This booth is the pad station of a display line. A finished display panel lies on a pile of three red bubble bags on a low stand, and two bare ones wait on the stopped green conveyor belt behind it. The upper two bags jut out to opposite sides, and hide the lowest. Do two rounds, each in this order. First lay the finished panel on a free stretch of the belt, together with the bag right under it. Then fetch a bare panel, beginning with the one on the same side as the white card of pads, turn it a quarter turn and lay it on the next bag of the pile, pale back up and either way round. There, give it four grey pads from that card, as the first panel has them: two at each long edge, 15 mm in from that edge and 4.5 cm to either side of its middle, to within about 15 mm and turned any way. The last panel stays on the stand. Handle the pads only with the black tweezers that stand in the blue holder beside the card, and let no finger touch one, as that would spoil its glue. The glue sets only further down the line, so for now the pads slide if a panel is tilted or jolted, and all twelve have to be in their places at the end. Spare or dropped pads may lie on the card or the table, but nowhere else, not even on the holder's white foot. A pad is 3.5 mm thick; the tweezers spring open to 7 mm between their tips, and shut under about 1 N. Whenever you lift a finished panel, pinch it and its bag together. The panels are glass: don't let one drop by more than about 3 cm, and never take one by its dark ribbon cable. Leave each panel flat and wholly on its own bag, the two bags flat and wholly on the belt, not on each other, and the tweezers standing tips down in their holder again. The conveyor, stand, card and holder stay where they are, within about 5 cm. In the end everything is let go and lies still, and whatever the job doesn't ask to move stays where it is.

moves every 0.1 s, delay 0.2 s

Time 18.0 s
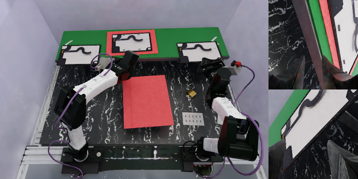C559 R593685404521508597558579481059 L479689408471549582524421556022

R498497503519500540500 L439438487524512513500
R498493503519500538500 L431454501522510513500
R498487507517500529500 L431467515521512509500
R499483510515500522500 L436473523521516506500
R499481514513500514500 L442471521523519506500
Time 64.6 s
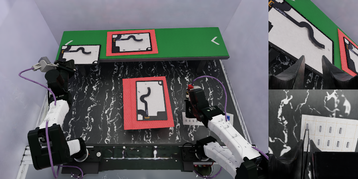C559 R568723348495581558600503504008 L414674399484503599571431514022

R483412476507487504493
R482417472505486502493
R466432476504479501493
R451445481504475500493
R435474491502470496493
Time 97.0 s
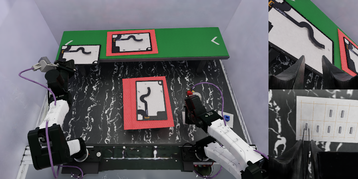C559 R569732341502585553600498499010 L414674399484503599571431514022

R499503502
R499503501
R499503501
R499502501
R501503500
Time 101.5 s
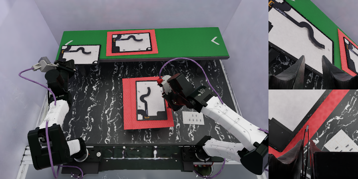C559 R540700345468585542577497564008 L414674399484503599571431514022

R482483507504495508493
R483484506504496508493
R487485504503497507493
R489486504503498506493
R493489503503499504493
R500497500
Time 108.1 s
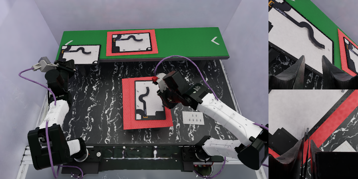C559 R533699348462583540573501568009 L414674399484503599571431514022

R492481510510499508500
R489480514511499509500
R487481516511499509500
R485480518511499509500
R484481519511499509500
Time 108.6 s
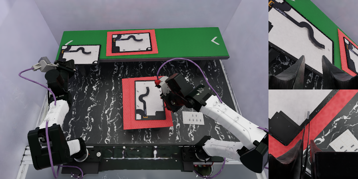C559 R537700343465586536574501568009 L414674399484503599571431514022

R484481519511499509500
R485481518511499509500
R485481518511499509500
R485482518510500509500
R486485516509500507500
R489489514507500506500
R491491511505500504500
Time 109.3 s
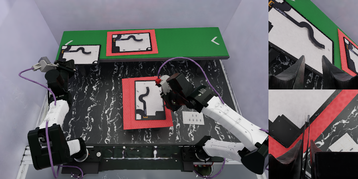C559 R536698344462583540573501568009 L414674399484503599571431514022

R494493507504500503500
R497496504
R499498502
hold
hold
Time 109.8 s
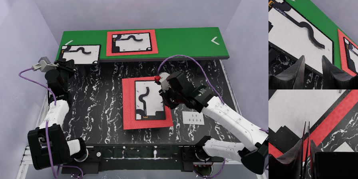C559 R533695347458579544573501568009 L414674399484503599571431514022

R502495498501500501491
R503490496503500502491
R508475492507500507495
R512462489512500511495
R536464486513508510495
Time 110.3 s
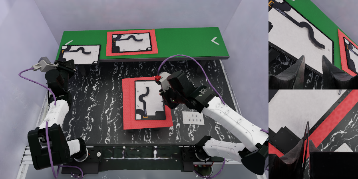C559 R533694347457578546573501568006 L414674399484503599571431514022

R557473485511516507495
R578493487505525502495
R588514487499529497495
R589536490492530494495
R584547490488527494495
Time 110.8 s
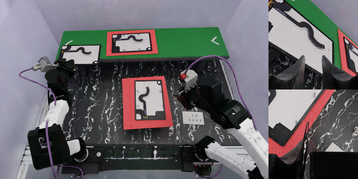C559 R549676344455557569584499555006 L414674399484503599571431514022

R576556492486523495495
R568557492486518497495
R561555495488514499495
R559553498490513500495
R562552502491514501495
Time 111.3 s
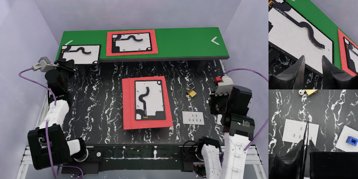C559 R587688343497563577600495507005 L414674399484503599571431514022

R566550506493516500495
R568546508495517499495
R569544509496519498495
R554544507494515501495
R540545503492512505495
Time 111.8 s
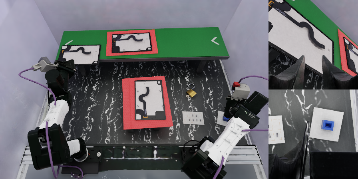C559 R612706342515572567598496482005 L414674399484503599571431514022

R521538500492507507495
R508530497494505507495
R501520496496503505495
R497515495497503504495
R495515494497503504495
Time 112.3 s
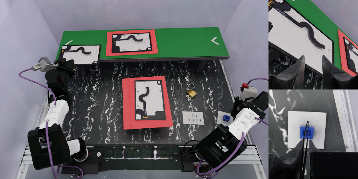C559 R625718345519578559596498472005 L414674399484503599571431514022

R494515493497503505495
R493515492497502505495
R493515492497502506495
R493513493497502505495
R496508496498502504495
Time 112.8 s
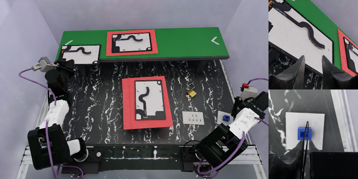C559 R625719345519579559596497472005 L414674399484503599571431514022

R497504497499502503495
R498502498
R498501498
R499501498
R499501499
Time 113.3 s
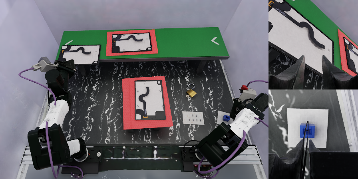C559 R624721344518580557595500470005 L414674399484503599571431514022

hold
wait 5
R499498500498499500495
R499497499496499501495
R499493497492499502495
R501486497489500502496
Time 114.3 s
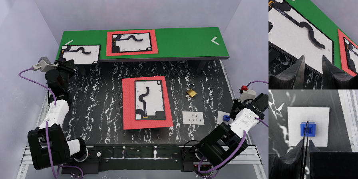C559 R624722343517581556595502470005 L414674399484503599571431514022

R503482499487499502495
R501483499486499502495
R499494495484500504496
R497502493483500504495
R497504493486500503495
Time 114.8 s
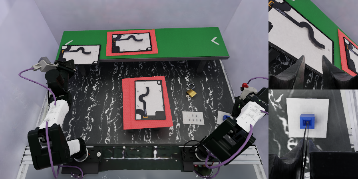C559 R624720341512589544595502469005 L414674399484503599571431514022

R499502496489500502495
R501497499494500499496
R503493502498500498495
R503492504
R502491504
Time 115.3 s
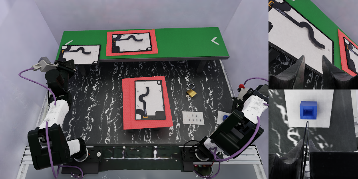C559 R622723338507595529595503469005 L414674399484503599571431514022

R502491505
R502491505
R503492505
R502494503
R501497501
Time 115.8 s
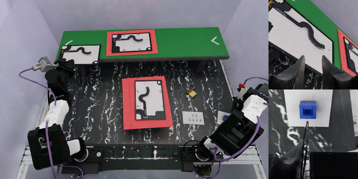C559 R622722338507595529595502469005 L414674399484503599571431514022

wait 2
R501499504501499499495
R501499507501498498496
R502501508
R503502508
R505503506501499499495
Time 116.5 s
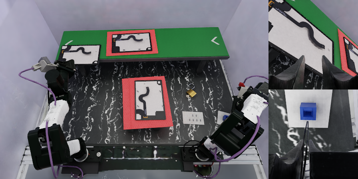C559 R622722339508595529595501470005 L414674399484503599571431514022

R505505506
R505505505
R505505505
R505505504
R505505504
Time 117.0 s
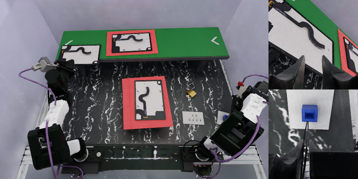C559 R622721340508595530596501471005 L414674399484503599571431514022

R504505504
R504505504
R504504503
R503502502
hold
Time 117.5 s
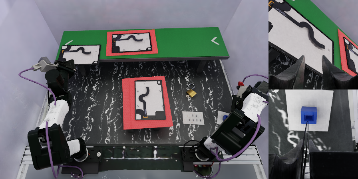C559 R623722341508595530596501471005 L414674399484503599571431514022

hold
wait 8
R499502499499500501496
R499504499498500502496
R499506499498500502496
R500506499
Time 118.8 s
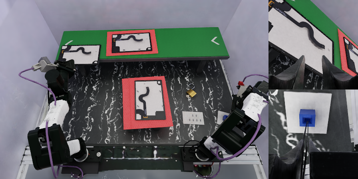C559 R624723341508595530596500471005 L414674399484503599571431514022

R500505500499500502496
R501506501499500502496
R501508501498500502496
R501508502498500502496
R502508503
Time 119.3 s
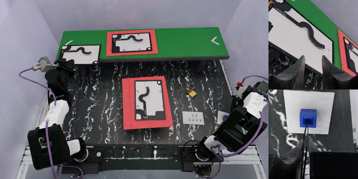C559 R623725341505596527596503472005 L414674399484503599571431514022

R502508503499500501496
R503508503499501501496
R502509502499501502496
R502507502
R502505502500501501496
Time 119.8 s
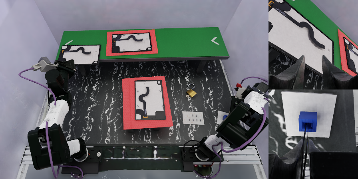C559 R623729341503597524596505471005 L414674399484503599571431514022

R501502503
R501501502
hold
hold
R500499502
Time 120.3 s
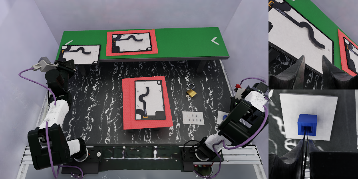C559 R624731341501597523596505471005 L414674399484503599571431514022

R500499502
R500499502
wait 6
R500500501500500500536
R500500501500500500536
R500499501500500500531
hold
R499494499
R499489498
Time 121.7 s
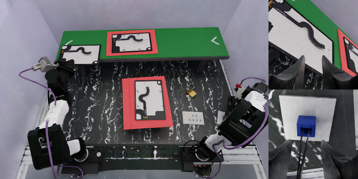C559 R624731342502597524596505471040 L414674399484503599571431514022

R498474496
R496462493
R494446490
R491435488
R489437491500500502500
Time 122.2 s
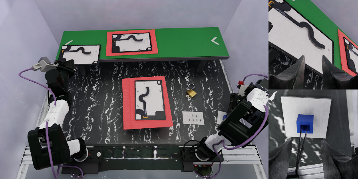C559 R626724344503597525596504471040 L414674399484503599571431514022

R486444494501500504500
R482466510507501506500
R479482527512501508500
R473498550521501511500
R469504570529499512500
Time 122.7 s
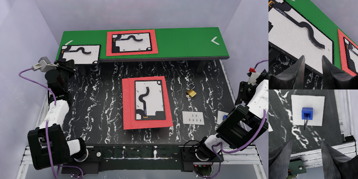C559 R626702347505595532596505471040 L414674399484503599571431514022

R459505585536497516500
R449503591541494519500
R435491589544489524500
R424480584546485527500
R411469564543478530500
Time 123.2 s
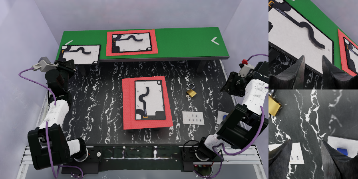C559 R615705369492582556594526476040 L414674399484503599571431514022

R403461546541473531500
R400458518536467531500
R400457497532463529500
R410461475526462525500
R418464462522461520500
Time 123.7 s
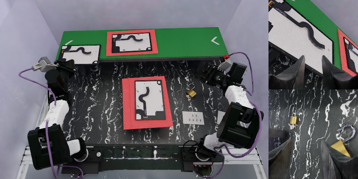C559 R580702391449538577575563520040 L414674399484503599571431514022

R434471455518465515500
R446477452515468511500
R463484459511476507500
R474489467508482504500
R485493479506489502500
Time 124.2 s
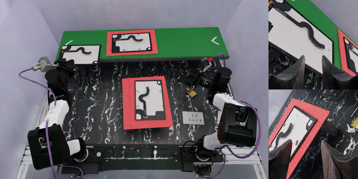C559 R553693380415507553542570557040 L414674399484503599571431514022

R491497485504494501500
R495500490503497500500
R496502492
R496503493
R496503494
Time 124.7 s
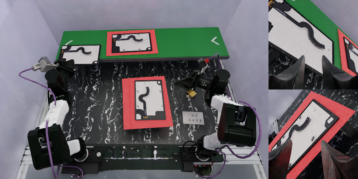C559 R548690374410502543532568566040 L414674399484503599571431514022

R497502495
R498500497
hold
hold
hold
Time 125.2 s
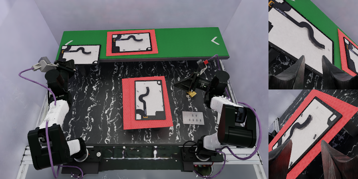C559 R548690373409502542532568566040 L414674399484503599571431514022

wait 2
R500503501497500501500
R500506501494500503500
R499513502486500506500
R499521502479500510500
R498529501470499513500
R498532499465499516500
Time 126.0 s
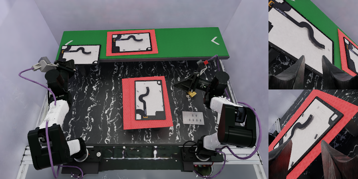C559 R547691372409501542530571564040 L414674399484503599571431514022

R497529497463498517500
R497526495463498518500
R494521492466497516500
R492517490469496515500
R485510487476493511500
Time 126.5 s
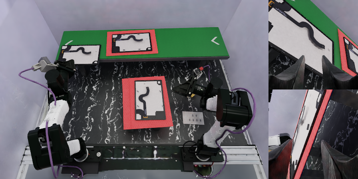C559 R547703372409502541516593532040 L414674399484503599571431514022

R481506486482491508500
R476503484489489505500
R475501483493488503500
R476502484495489502500
R478503484496490501500
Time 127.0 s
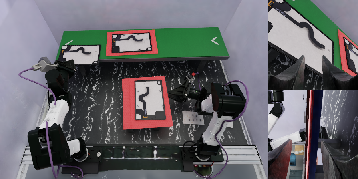C559 R541707368406500534502600505040 L414674399484503599571431514022

R484504488497492500500
R489505491497494500500
R495505496497497500500
R498504499497499500500
R500504500497499500500
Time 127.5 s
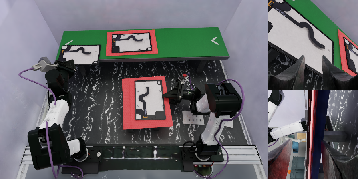C559 R532706361402500521500600504040 L414674399484503599571431514022

R500504500497499500500
R500504500497499500500
R500504500497500500500
R500504501497500500500
R500504501497500500500
R500504500
R500502500
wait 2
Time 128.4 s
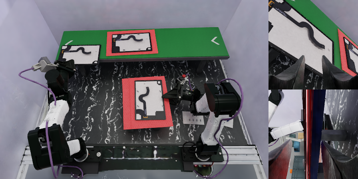C559 R532707361402500521500600502040 L414674399484503599571431514022

hold
R500499500500500500494
R500499500500500500494
R500499500500500500489
R500499500501500500489
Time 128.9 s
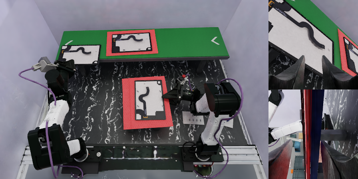C559 R532707361402500521500600501037 L414674399484503599571431514022

R500498500501500500489
R500498500501500500489
R500499500501500500489
R500499500501500500489
R500499500501500500491
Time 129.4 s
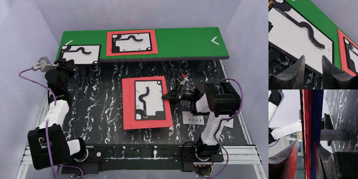C559 R532707361402500521500600500019 L414674399484503599571431514022

R500499500501500500493
R500499500501500500495
R500499500501500500495
R500499500501500500495
R500497501501500500494
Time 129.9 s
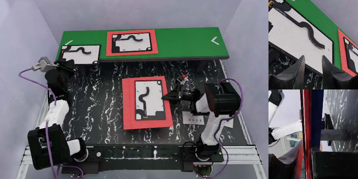C559 R532707361402500521500600500007 L414674399484503599571431514022

R500495502
R500489505
R500483507
R500473510
R500466512
R500459513
R500456511
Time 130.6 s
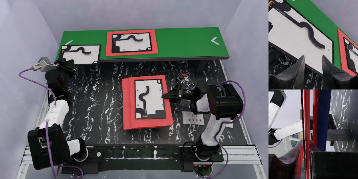C559 R532704362402501520500600499007 L414674399484503599571431514022

R500454513500502500494
R500452515499505500494
R500452523498510500494
R501451530498515500494
R503454541498522500494
